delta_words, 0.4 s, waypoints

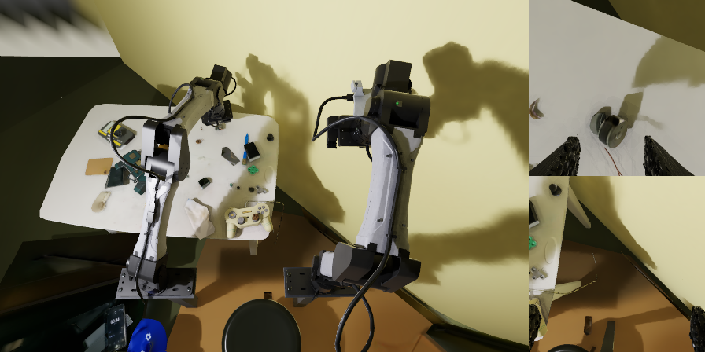R 215 550 417, -4 88 47, 100 3 2, 94. L -145 808 681, -6 93 36, 98 -2 22, 42. Camera 862, 2 87 49, 100 -3 0

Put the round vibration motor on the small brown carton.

R right 0 L left 1 down 35 tipnear 2 ccw 1 tipleft 1 open 1
